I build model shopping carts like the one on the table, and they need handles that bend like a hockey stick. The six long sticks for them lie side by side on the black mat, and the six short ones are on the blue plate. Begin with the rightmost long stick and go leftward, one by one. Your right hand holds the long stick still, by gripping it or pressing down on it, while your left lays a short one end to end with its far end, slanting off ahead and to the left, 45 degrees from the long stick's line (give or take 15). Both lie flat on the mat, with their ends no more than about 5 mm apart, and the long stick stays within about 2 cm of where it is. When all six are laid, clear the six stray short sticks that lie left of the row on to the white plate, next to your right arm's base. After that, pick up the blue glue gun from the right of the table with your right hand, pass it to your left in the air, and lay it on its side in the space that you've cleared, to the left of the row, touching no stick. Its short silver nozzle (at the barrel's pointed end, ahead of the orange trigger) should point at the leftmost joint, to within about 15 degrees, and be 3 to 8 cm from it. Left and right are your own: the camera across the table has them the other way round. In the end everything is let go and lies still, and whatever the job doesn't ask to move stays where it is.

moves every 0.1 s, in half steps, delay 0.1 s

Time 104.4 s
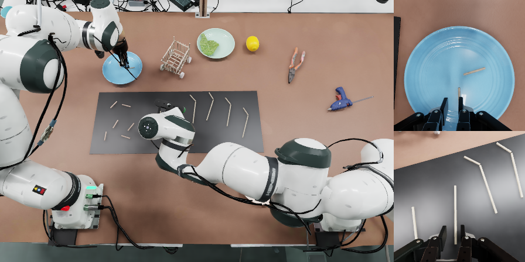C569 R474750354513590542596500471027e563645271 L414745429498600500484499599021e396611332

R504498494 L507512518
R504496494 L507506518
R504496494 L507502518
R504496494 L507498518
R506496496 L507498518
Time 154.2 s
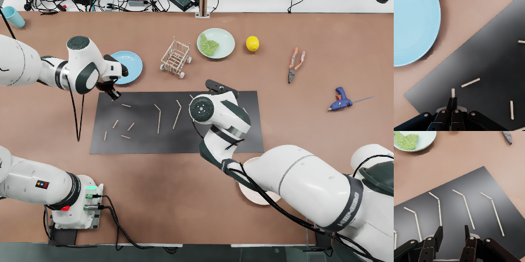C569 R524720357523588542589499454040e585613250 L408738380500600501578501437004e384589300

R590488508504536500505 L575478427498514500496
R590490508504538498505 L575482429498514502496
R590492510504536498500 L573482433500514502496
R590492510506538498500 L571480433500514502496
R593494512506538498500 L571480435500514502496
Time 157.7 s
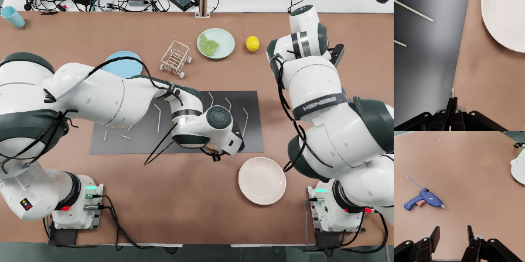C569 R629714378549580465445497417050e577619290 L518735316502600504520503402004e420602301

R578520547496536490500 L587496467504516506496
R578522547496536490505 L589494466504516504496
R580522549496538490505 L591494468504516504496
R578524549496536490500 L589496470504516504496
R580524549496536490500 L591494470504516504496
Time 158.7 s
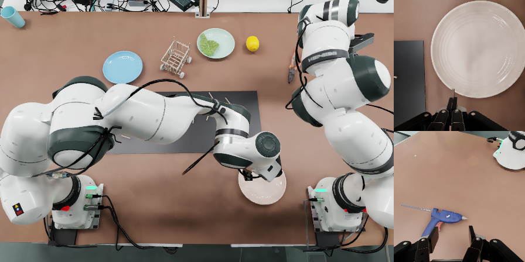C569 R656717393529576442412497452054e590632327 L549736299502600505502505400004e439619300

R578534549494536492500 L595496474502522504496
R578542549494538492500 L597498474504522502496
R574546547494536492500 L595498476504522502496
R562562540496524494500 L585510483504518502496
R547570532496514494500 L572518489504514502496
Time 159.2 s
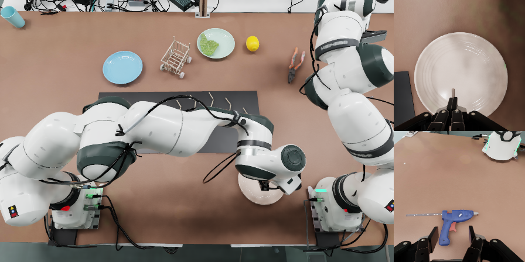C569 R668720400516574435403498474054e604640342 L564737290502600505492505400004e449633295

R531572523498506494500 L558524498504510502496
R521566517498502494500 L546522504504508502496
R517556513 L538514508502508502496
R517546513 L530504511502506502496
R519534513 L521498515504506502496
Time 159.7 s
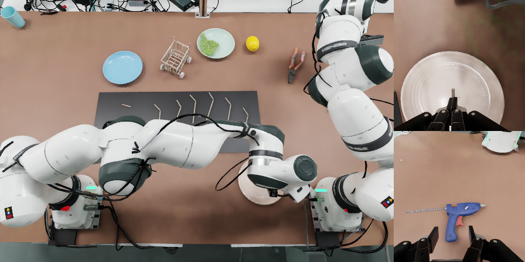C569 R672729403514573433402498478054e610648348 L573743286501600506489506401004e455647289

R519524513 L513498516504506502496
R518520511 L509500518504506502496
R516518511 L505498518504506502496
R514518509 L503498518504506502496
R514518509 L503498518504506502496
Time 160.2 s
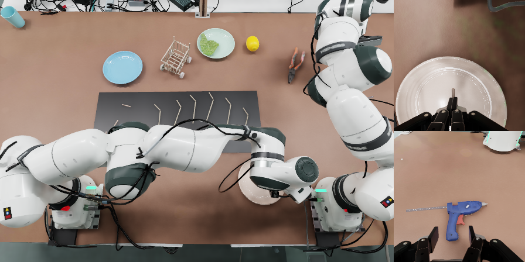C569 R672731403514572432402499478054e611649348 L574747286501600505489506401004e457652288

R516516507 L503494516504508500496
R514514505 L505490516504508500496
R510508504 L507486516504508500496
R504502504 L507484516504506500496
L507484516504506500496
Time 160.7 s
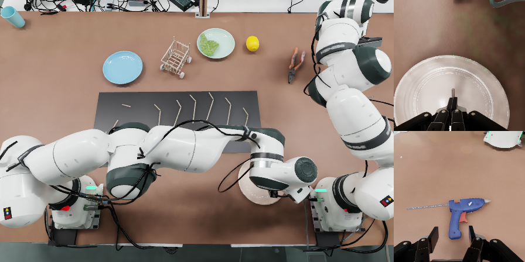C569 R674734404514573433402499479054e612651349 L574748286501600506489506401004e457653288

R498494502 L507484516504506500496
R498494500 L504486512
R498496498 L500490508
R498498496 L498496504
R498500496
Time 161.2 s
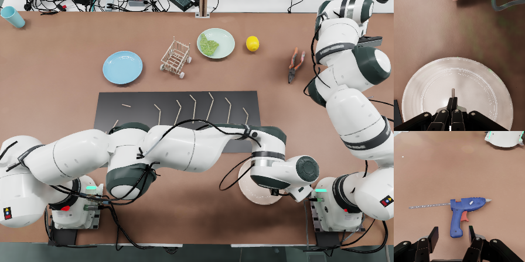C569 R675733405515573433402500479054e612651349 L575746288501600507486508401004e457653288

R496500496
R498500496
R498500496
R498500494
R500500494
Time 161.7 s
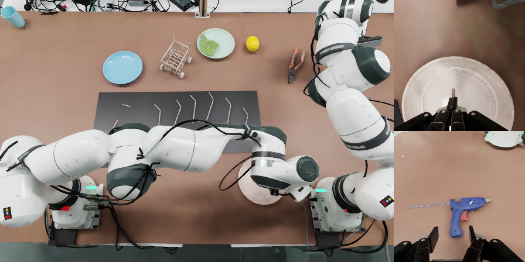C569 R674733405515573433402500478054e612651349 L575746288501600508486508401004e457653287

R500500494
R500500494 L502498498508500498496
R500500494 L506498498520500497496
R500500496 L508498496528500495496
L510498496534496495496
L508504498526496495496
L506510502516494495496
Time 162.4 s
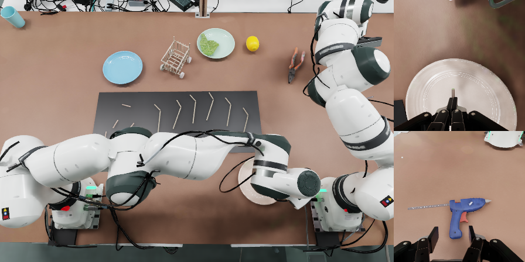C569 R674733404515573433402500479054e612651349 L576747287502598519483519403004e458654284

L502516510508494496496
L503522516504494498496
L503524516504494496496
L504522512502494496496
L506516508502494496496
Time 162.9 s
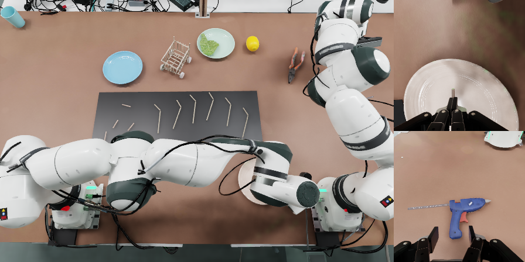C569 R674733404515573433402500479054e612651349 L575749287502597524483524404004e458655281

L508510508502494494496
L510506506502494494514
L510504506502494494512
L510504506502494494512
L510504506502494494500
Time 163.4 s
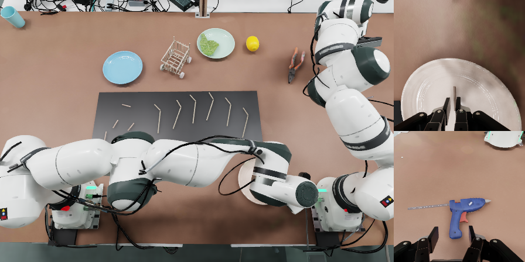C569 R674733404515573433402500479054e612651349 L575751287502597524484524404015e458656281

L508504504502496496500
L504502502
hold
hold
hold
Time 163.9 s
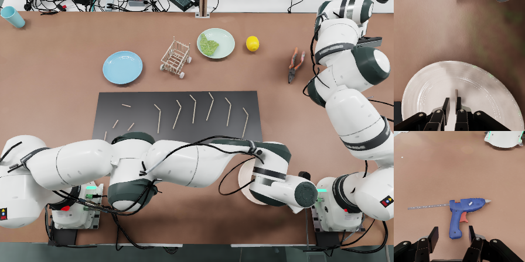C569 R674733404515573433402500479054e612651349 L576751288503597525486525404015e458656281

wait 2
L496460502
L494420504
L469408515
L441406526496502504500
L415426533496502506500
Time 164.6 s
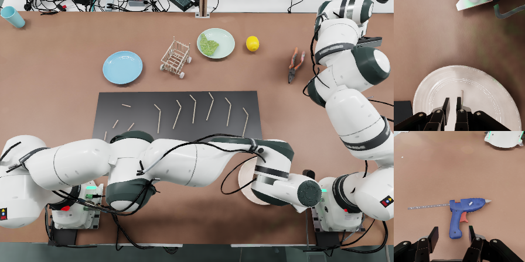C569 R674733404515573433402500479054e612651349 L578744289506596526487526404015e457652282

L393454538494502508500
L377476539492502508500
L371490535492502508500
L365494533492502506500
L363494531492502506500
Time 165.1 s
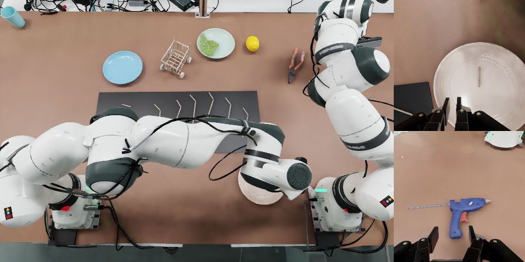C569 R674733404515573433402500479054e612651349 L568737298505597524486525404015e451634290

L365490529492502506500
L363488531492502506500
L365486531492502504500
L367486529492504504500
L367486531492504504500
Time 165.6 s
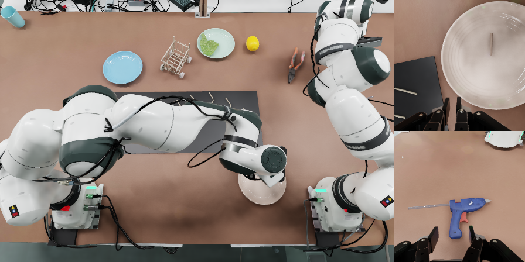C569 R674733404515573433402500479054e612651349 L552738307505597522485523404015e442621297

L365486531490506506500
L369486529490506506500
L369486529490506504500
L369486531492506504500
L371486529492506504500
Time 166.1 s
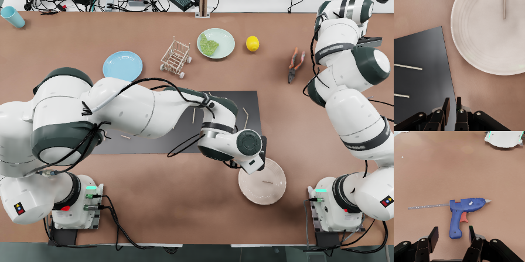C569 R674733404515573433402500479054e612651349 L536738316504598519485520403015e432611301

L371486529492506504500
L371486529492506504500
L373486529492506504500
L373486529492506504500
L371486529494506502500
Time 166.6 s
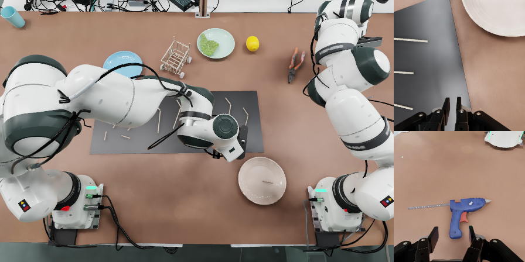C569 R674733404515573433402500479054e612651349 L520738325503599516483517403015e422604303

L375486529494506502500
L373488529494506502505
L373488529494506504505
L377488529494504502505
L375486529494504502500
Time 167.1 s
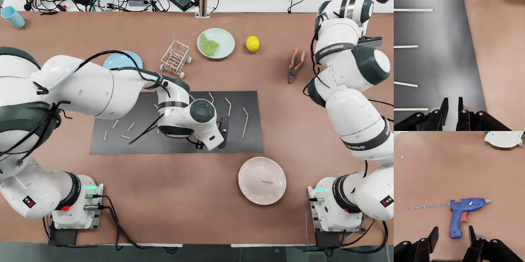C569 R674733404514573433402500479054e612651349 L504737334503599513481514403020e413598303

L375486529494504502500
L377488527496504502500
L377488529496504502500
L377488527496504502500
L379488527496506502500
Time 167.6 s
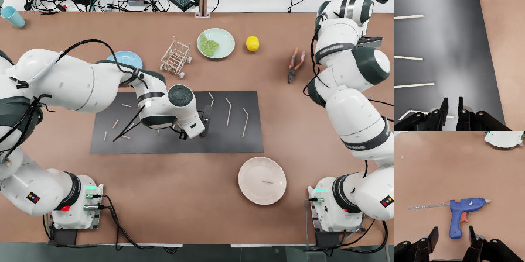C569 R674733404514573433402500479054e612651349 L489737342503599510479510403020e405594302

L379488529496504502500
L377490529
L381490527498504502500
L379490527
L379490529498504502500
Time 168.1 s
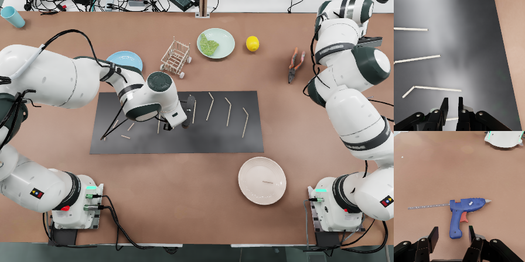C569 R674733404514573433402500479054e612651349 L473737351502600507478508403020e399592300

L381490529
L379490529498504502500
L379490529496504502500
L383492527
L383492527
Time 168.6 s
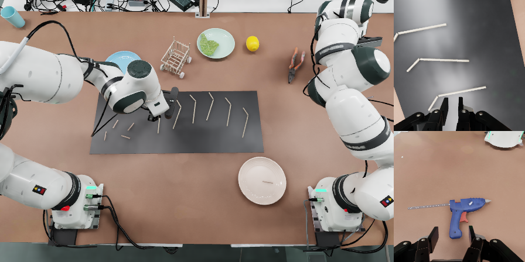C569 R674733404514573433402500479054e612651349 L457737360502600505476505403020e394590298

L383492525496504502500
L387492520
L387492520
L385492521496502502500
L389492516494502502500
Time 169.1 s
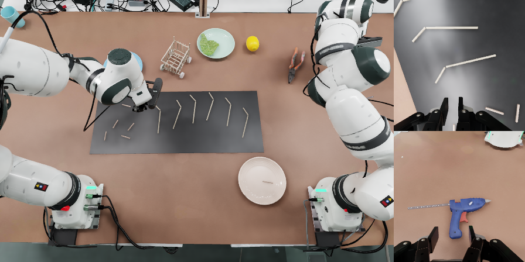C569 R674733404514573433402500479054e612651349 L441737370502600504474504403020e390590299

L389498516494504502500
L390502514494504502500
L396508512492504502500
L414526501492502502500
L434540495492502502500
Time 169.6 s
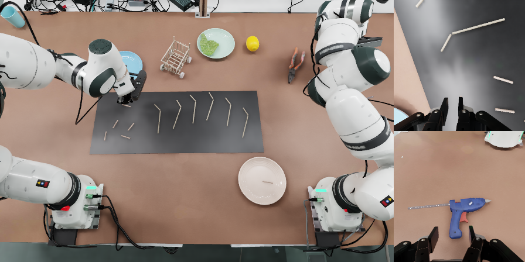C569 R674733404514573433402500479054e612651349 L424737379501600503473503404020e387590301

L451550488494502500500
L463554487
L468550491
L470540489
L474532489
